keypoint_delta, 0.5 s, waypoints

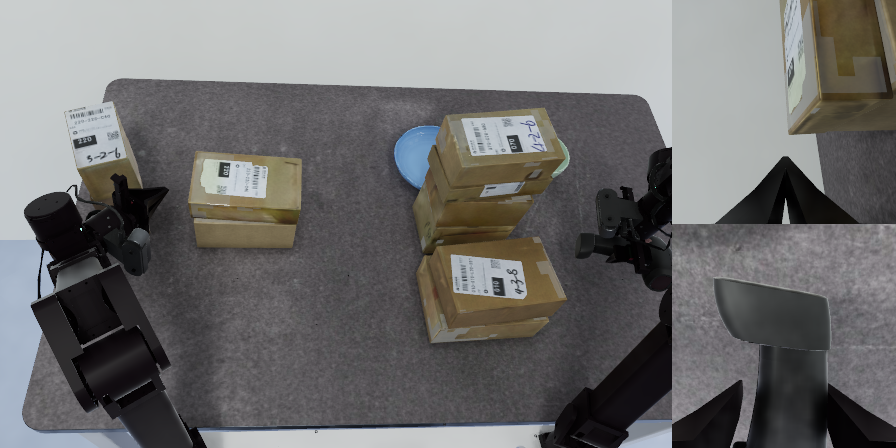R 608 792 494, 2 100 5, 14 -5 99, 47. L -214 742 523, 56 18 81, -9 98 -15, 0. Camera 911, 9 84 54, 99 -11 0

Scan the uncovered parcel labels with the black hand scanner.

R514555506502497533489503444 L500500500500500500500500500
